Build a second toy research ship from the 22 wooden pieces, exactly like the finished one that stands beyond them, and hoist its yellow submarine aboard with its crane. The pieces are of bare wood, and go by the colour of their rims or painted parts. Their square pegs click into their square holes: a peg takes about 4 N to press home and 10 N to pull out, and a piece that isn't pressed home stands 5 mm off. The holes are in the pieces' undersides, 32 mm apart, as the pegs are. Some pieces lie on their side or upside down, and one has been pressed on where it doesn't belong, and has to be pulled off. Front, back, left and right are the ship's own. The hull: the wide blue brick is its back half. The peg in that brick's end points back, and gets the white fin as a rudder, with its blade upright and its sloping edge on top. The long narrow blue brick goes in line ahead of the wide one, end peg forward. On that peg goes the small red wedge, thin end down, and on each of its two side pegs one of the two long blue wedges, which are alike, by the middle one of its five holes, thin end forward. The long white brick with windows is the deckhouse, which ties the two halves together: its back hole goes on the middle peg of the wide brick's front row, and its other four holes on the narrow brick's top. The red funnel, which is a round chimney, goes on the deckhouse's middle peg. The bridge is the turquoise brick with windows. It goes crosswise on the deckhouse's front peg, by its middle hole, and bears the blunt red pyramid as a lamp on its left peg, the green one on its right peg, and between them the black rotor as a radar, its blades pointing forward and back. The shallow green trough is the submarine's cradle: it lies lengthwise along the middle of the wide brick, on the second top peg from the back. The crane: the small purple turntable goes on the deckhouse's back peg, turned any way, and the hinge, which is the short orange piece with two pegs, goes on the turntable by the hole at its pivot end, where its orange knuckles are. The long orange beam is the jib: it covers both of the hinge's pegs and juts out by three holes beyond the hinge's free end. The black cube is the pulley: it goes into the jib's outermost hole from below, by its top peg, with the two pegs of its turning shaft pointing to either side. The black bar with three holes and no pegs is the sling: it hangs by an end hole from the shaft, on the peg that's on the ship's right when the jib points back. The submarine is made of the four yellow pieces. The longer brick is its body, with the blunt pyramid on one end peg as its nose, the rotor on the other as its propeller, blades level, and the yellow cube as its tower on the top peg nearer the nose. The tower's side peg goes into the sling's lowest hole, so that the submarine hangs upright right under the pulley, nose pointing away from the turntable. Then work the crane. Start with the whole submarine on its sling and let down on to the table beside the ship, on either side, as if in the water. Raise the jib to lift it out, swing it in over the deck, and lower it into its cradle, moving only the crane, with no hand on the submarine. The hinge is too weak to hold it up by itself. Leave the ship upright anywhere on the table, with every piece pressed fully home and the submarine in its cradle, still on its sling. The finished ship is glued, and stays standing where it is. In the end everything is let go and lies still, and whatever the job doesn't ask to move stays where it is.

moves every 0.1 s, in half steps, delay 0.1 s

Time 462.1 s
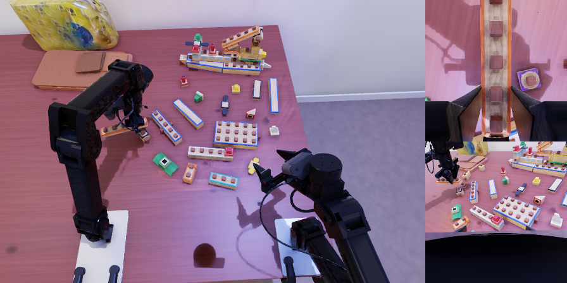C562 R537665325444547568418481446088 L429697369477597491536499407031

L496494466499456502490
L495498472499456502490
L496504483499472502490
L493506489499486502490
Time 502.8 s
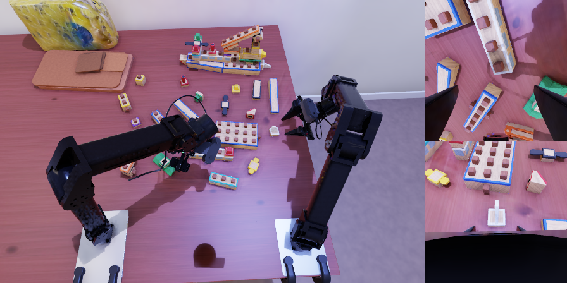C562 R565704373430571495507500400062 L482693348495592540545467583087

L547498515503540520500
L547500515503540520500
L547502513503540522500
L545502513503540522500
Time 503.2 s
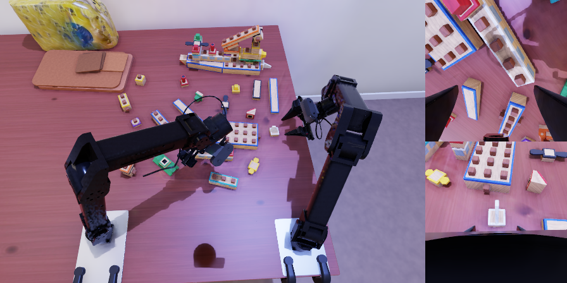C562 R565704373430571495507500400062 L492692352496590543568470567087

L545502513503542522500
L545500515503542520500
L547502513503542520500
L547502513503540522500
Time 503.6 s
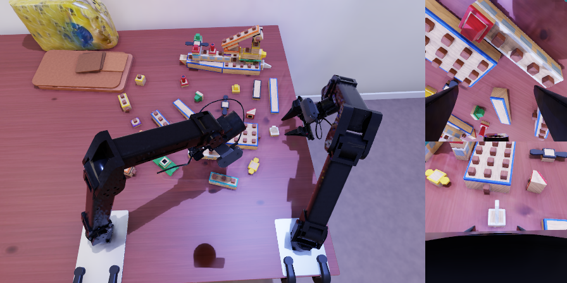C562 R565704373430571495507500400062 L502692355499589546586476546087

L547504513503540522500
L545504513503540522500
L543504514503542522500
L542506512502540522500
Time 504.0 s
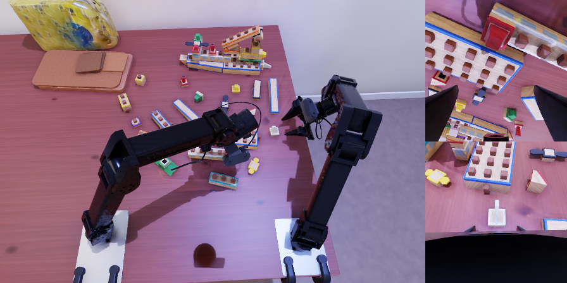C562 R565704373430571495507500400062 L511691358503587549596485522087

L526508506501526518500
L521510503500524516500
L522508505501524514500
L524508506501524514500
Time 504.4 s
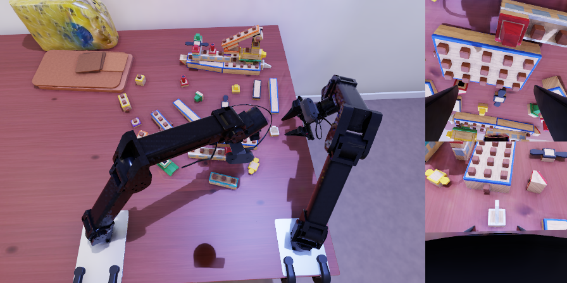C562 R565704373430571495507500400062 L517691360504587550600492505087

L517508502501516512500
L509516502499512511500
L501522504498508509500
L500524506498506507500
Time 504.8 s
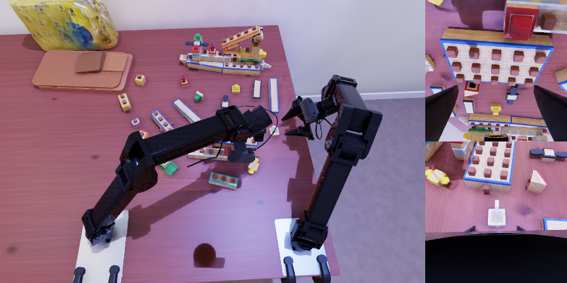C562 R565704373430571495507500400062 L520691361505586550600497496087

L502524508500506506500
L502526508500506506500
L501524506500506506500
L499518502497504505500
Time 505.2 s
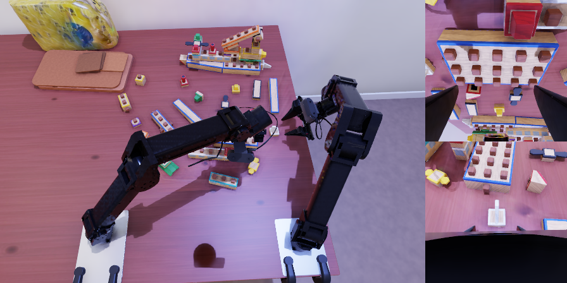C562 R565704373430571495507500400062 L521693363506586551600498492087

L498516500497502505500
L498514499
L498514499
L497512497
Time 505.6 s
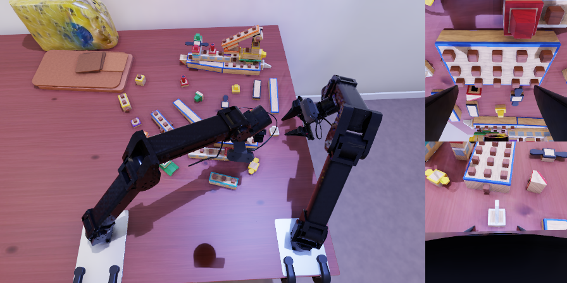C562 R565704373430571495507500400062 L521694363506586551600498491087

L497512497
L498510499
L498506499
hold
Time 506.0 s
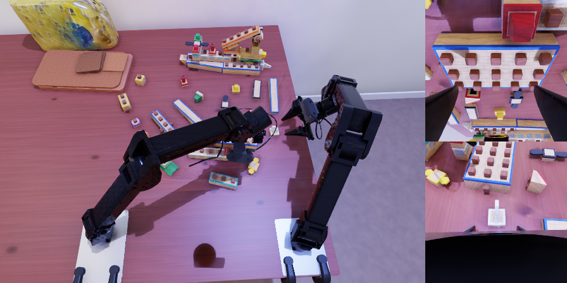C562 R565704373430571495507500400062 L521695363504587550600500491087

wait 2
R487512499 L502516508
R479522497 L503528514
R477522500 L502530516
R482518502 L500524515
